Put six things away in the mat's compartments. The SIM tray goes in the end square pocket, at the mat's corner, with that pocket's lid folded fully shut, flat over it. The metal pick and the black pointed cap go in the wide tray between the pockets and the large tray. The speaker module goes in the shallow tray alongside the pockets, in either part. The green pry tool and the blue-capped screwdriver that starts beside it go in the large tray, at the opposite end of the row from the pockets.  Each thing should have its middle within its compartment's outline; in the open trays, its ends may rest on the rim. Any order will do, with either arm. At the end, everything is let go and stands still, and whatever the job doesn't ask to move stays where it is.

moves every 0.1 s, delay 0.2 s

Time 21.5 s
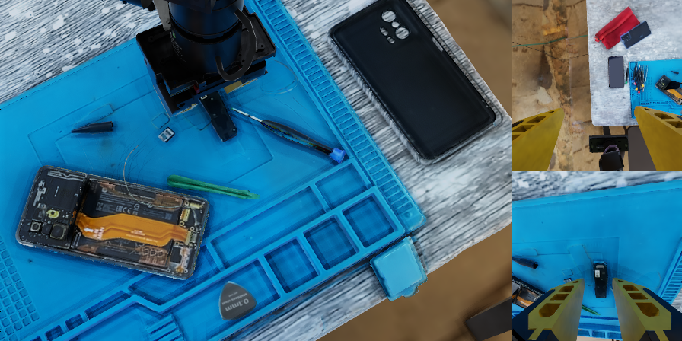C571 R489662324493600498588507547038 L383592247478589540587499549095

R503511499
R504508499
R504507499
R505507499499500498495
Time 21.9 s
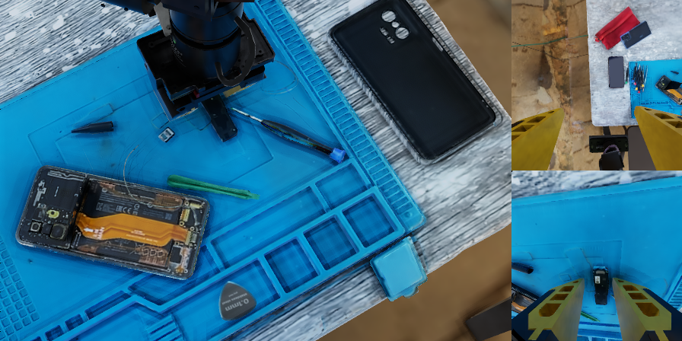C571 R489664324493600498588507547038 L383592247478589540587499549095

R505508499499500498495
R505507499499500498492
R504507498499500498492
R503506498499500499492
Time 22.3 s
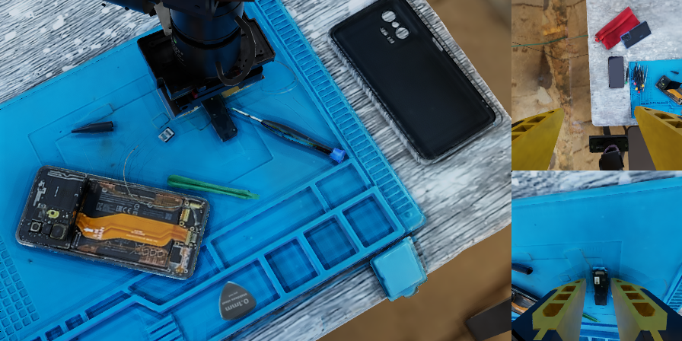C571 R489664324494600498588507546031 L383592247478589540587499549095

R501506498499500499492
R501496498500500500492
R500486497500500500492
R500477498500500500492
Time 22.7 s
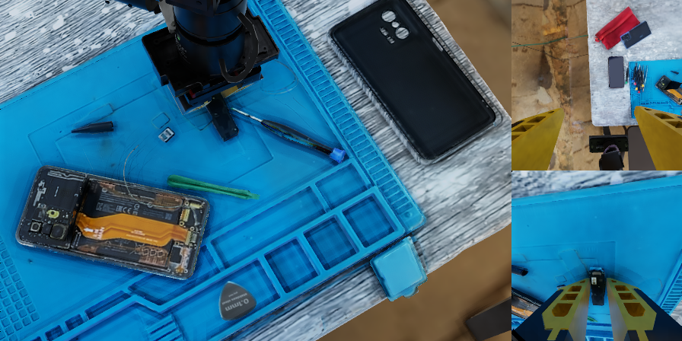C571 R490664325495600498589506546020 L383592247478589540587499549095

R499468498500500501495
R498471499500500501495
R499477498500500501506
R501483497
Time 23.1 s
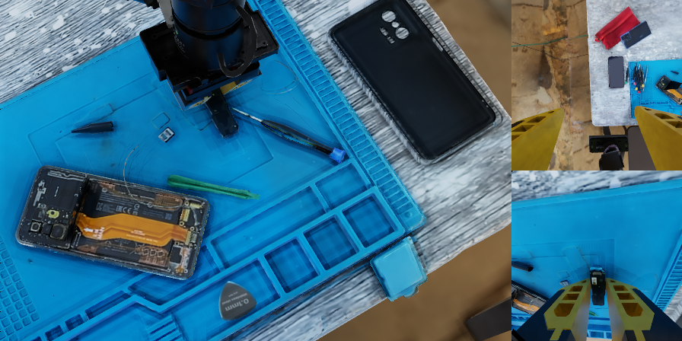C571 R490661325495600497589506546019 L383592247478589540587499549095

R500485498
R498485498
R498485499
R497487499
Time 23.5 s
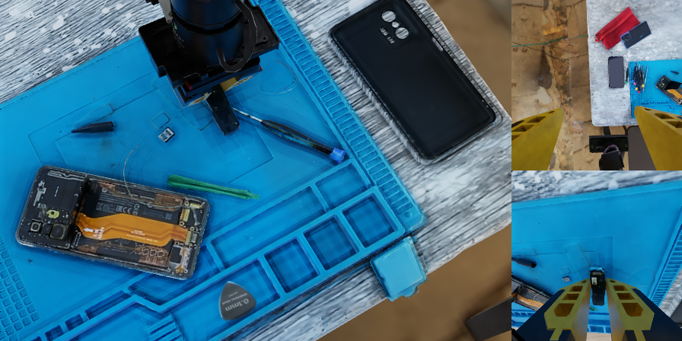C571 R490660325496600497589505546019 L383592247478589540587499549095

R498489499
R498490499
R498491500
R498493500
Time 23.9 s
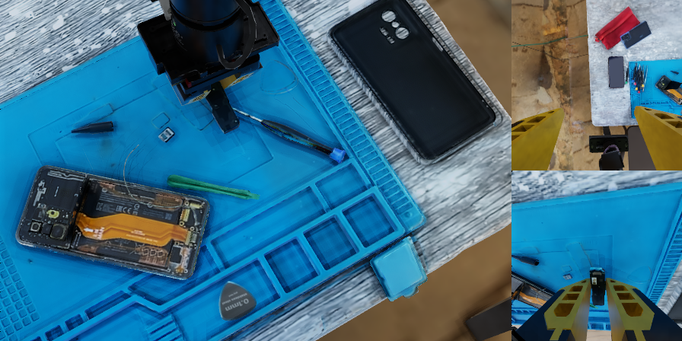C571 R490658325496600496589505546019 L383592247478589540587499549095

R498494499
R498497499
hold
hold
